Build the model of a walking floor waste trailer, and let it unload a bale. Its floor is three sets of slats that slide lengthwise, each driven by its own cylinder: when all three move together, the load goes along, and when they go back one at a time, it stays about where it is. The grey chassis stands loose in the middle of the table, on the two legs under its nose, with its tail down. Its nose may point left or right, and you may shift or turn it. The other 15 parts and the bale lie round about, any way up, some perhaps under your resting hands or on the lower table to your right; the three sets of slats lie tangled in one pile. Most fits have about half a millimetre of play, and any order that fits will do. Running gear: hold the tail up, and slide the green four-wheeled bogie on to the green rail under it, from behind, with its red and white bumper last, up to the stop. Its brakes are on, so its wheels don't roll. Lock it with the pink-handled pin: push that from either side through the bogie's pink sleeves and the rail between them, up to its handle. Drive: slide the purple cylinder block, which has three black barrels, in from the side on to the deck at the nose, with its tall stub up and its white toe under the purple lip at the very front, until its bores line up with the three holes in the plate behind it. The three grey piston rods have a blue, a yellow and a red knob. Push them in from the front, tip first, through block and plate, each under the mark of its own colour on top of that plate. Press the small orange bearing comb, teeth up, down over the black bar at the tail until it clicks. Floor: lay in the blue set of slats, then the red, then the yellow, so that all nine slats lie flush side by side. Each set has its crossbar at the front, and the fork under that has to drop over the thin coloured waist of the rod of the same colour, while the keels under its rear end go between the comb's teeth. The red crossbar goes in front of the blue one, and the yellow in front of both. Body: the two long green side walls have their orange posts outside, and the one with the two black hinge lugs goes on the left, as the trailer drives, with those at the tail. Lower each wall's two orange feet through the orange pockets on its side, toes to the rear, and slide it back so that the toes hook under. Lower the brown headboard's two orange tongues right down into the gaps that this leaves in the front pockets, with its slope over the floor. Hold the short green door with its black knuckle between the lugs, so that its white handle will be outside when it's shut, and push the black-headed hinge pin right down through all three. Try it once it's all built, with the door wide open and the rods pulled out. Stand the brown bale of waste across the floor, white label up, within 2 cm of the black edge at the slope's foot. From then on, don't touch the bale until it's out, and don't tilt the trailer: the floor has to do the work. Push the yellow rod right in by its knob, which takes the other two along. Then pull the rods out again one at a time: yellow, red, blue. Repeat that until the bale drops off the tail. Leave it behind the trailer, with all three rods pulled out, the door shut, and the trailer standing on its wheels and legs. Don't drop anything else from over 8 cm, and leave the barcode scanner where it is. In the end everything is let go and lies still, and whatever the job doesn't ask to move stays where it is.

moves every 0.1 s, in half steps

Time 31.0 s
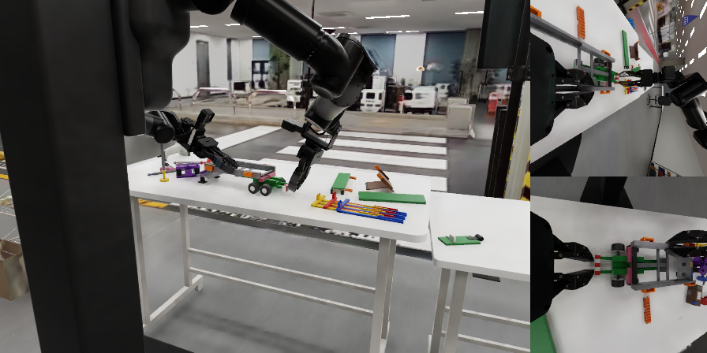C516 R523598557465591521551500586020e537502467 L472586571576547456450500413012e369521544

R485500507
R485500507
R488500507
R490500506
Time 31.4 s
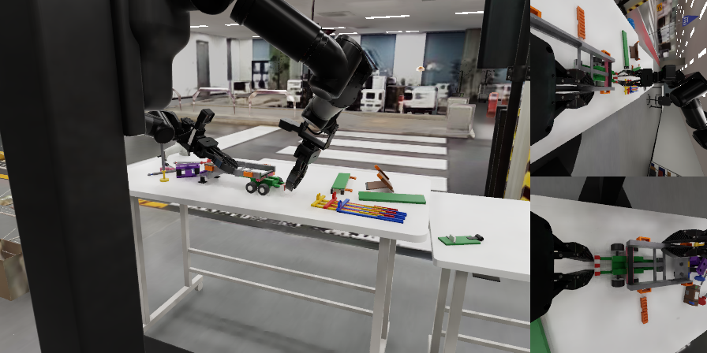C516 R520598559465591521551500586020e537502468 L472586571577547456450500413012e369521544

R487500505
R487502505
R486502504
R486502504
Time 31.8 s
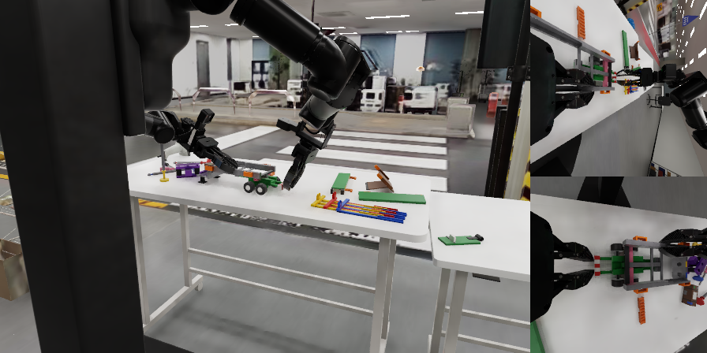C516 R519598560465591521551500586020e536503469 L472586571577547456450500413012e369521544

R486502504
R484502505
R484502505
R487502505
